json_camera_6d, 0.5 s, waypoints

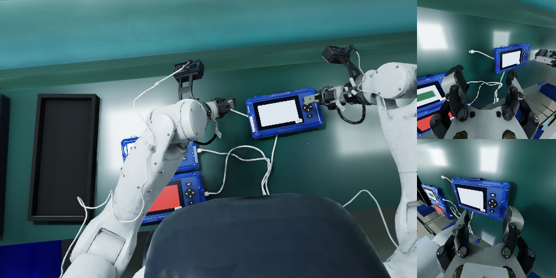R 298 -107 985, -50 6 86, 86 -8 50, 78. L 20 -86 923, 34 -23 91, 91 -15 -38, 86. Camera 1036, 0 -17 -99
{"right": {"position": [0.298, -0.107, 0.985], "rotation": [-0.097, -0.995, 0.013, 0.860, -0.078, 0.504], "gripper": 0.078}, "left": {"position": [0.020, -0.086, 0.923], "rotation": [-0.226, -0.960, -0.163, 0.912, -0.150, -0.381], "gripper": 0.086}}

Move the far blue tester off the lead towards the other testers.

{"right": {"position": [0.299, -0.107, 0.985], "rotation": [-0.097, -0.995, 0.013, 0.861, -0.078, 0.503], "gripper": 0.076}, "left": {"position": [0.134, -0.077, 0.980], "rotation": [-0.259, -0.966, 0.010, 0.860, -0.235, -0.454], "gripper": 0.076}}
